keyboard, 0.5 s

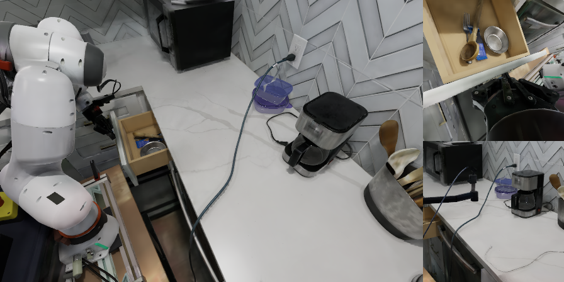R -480 733 650, 51 78 -38, 3 -45 -89, 1. Camera 651, 0 76 65, 100 0 0

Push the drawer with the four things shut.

> x1
